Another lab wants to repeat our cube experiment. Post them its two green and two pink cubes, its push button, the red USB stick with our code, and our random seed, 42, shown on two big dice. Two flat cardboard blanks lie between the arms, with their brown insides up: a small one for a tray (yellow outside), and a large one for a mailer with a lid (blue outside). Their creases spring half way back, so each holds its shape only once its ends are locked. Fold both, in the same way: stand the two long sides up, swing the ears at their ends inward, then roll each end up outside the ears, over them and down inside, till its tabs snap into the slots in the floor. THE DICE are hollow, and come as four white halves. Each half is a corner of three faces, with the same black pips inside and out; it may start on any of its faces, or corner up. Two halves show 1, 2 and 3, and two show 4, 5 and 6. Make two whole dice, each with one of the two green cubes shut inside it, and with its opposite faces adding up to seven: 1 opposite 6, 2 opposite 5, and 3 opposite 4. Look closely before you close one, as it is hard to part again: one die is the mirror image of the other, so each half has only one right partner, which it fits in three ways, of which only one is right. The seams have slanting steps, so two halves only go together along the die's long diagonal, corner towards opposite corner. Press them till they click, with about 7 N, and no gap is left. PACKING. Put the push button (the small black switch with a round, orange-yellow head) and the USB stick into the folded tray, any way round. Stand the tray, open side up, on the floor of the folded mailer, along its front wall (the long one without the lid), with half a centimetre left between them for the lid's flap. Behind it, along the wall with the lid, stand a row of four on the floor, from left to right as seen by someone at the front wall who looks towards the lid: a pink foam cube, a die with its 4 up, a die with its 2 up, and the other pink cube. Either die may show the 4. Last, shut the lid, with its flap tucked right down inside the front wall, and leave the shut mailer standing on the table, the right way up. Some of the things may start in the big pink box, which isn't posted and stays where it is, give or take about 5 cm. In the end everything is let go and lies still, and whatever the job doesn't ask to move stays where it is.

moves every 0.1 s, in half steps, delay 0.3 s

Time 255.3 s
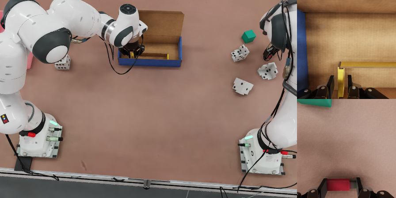C567 R676793439500600500588500547052e624648370 L483786432501600500600499498026e421645364

L498398500
L498444504
L500484506504502504500
L500508508504502504500
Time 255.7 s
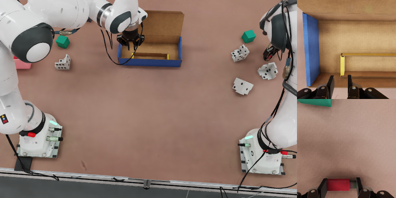C567 R676793439500600500588500547052e624648370 L483765432502600499600498498026e412637360

L500514508504502506500
L502512510504502504500
L506510510504502504500
L506508512
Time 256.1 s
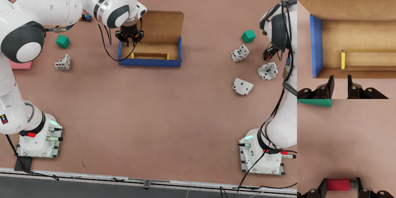C567 R676793439500600500588500547052e624648370 L483759432502600499600498498026e409635357

L508506512
L508504512
L508502512
L506500508
